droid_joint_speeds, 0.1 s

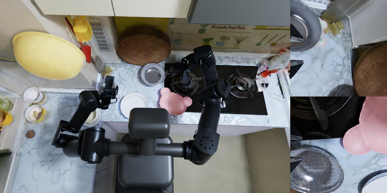R joints -71 -23 59 -28 59 -84 24, 530 -151 86, -1 56 -83, 10 82 56, 31. L joints 2 43 -2 -135 90 68 60, 404 235 114, 70 -4 -72, -16 -98 -10, 33. Camera -22 7 1172, 33 1 -95, 3 -100 0

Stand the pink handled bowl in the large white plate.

[0.00, 0.00, 0.01, 0.00, 0.00, 0.00, -0.01, 0.70, 0.00, 0.00, 0.00, 0.00, 0.00, 0.00, 0.00, 0.68]
